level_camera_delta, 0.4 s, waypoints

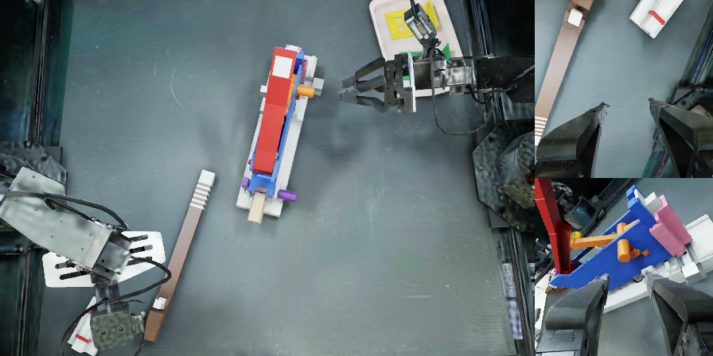R 120 734 332, -97 24 3, 18 65 74, 31. L -239 743 60, -20 98 -3, -95 -20 -23, 38. Camera 874, -1 97 24, 100 1 0

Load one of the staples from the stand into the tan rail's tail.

R500500500500500500501 L454539427519552484501
